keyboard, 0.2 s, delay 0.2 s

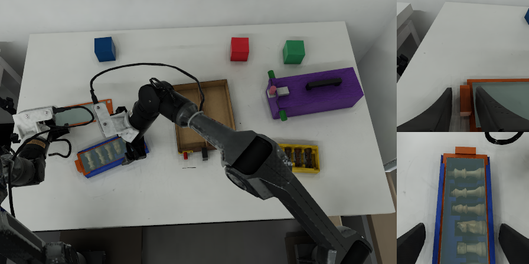R -205 815 281, -52 82 -22, -41 -1 91, 83. L -419 828 368, -17 52 83, 98 2 19, 25. Camera 853, 0 93 37, 100 0 0

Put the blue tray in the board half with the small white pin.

L> a1
